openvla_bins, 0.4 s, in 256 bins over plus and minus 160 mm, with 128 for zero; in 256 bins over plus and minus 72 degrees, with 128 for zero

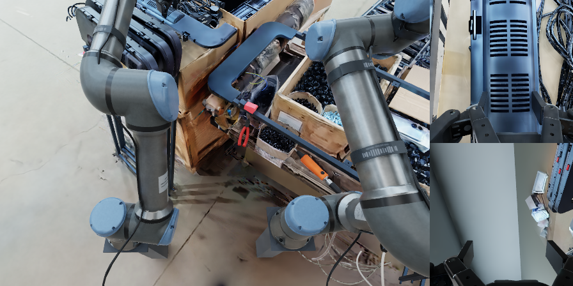R 642 -218 438, 100 9 4, -7 35 93, 87. L -179 -522 1015, -26 24 94, 63 -70 35, 56. Camera 1016, -1 -49 -87

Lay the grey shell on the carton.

107 202 162 176 131 168 253 129 141 147 126 128 128 220
